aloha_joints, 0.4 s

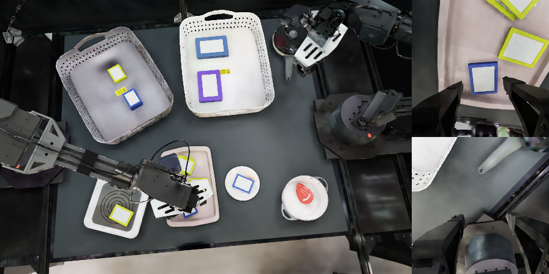R joints -44 -29 44 -1 74 8, 140 -331 142, -1 0 -100, 63 -78 0, 52. L joints -23 32 -5 2 68 -130, -189 34 30, 1 3 -100, 30 -95 -2, 52. Camera -232 -28 833, 28 -1 -96, -8 -100 -1
[-0.405, 0.555, -0.095, 0.031, 1.182, -2.264, 0.96, -0.765, -0.509, 0.775, -0.022, 1.300, 0.131, 0.96]

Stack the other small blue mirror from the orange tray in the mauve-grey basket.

[-0.409, 0.548, -0.108, 0.028, 1.181, -2.266, 0.99, -0.765, -0.509, 0.775, -0.022, 1.300, 0.131, 0.97]
